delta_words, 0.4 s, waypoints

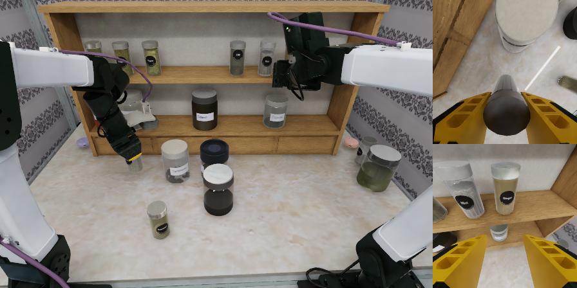R 203 228 643, 15 39 91, 99 -2 -15, 56. L -231 398 546, 18 97 18, 57 5 -82, 42. Camera 530, 0 57 82, 100 0 0

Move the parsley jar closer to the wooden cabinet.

R right 0 close 1 L left 41 down 53 away 49 tipaway 1 ccw 6 tipright 2 close 42
